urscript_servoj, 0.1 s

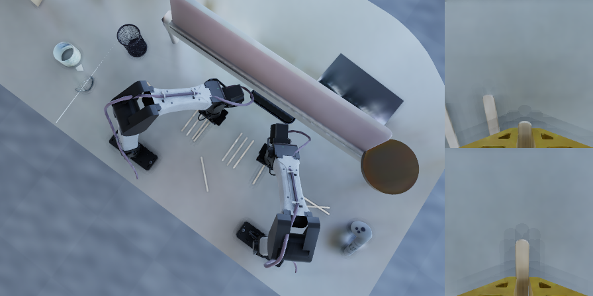R joints 31 106 68 -53 0 27, 274 -146 33, -1 0 -100, 6 -100 0, 5. L joints -32 114 76 -56 0 -30, 290 128 22, -6 3 -100, -4 -100 -3, 5. Camera 124 -43 964, 9 7 -99, 58 -81 -1
servoj([0.5335, 1.8505, 1.1831, -0.9193, 0.0024, 0.4731]) # right
rq_move(242) # right
servoj([-0.5582, 1.9912, 1.3299, -0.9783, 0.0081, -0.5192]) # left
rq_move(241) # left

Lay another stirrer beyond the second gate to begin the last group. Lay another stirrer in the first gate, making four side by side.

servoj([0.5211, 1.8704, 1.1839, -0.9075, 0.0020, 0.5224]) # right
rq_move(255) # right
servoj([-0.5594, 1.9993, 1.3582, -0.9591, 0.0068, -0.5548]) # left
rq_move(255) # left
